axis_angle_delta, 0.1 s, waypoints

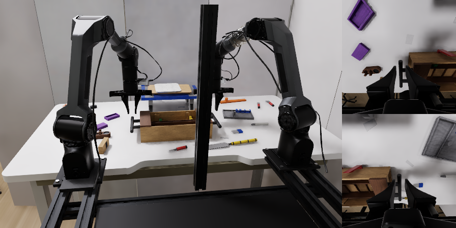R 331 -155 76, -14 0 -99, 0 -100 0, 23. L 331 176 79, -12 0 -99, -1 -100 0, 23. Camera -617 126 475, 91 -10 -40, -11 -99 0

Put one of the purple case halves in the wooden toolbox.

right position: 0.0 0.2 1.6; rotation: 0.16 0.12 -0.98 0.3; gripper: 2.2
left position: -0.1 0.0 1.5; rotation: 0.26 0.73 0.63 1.0; gripper: 2.2
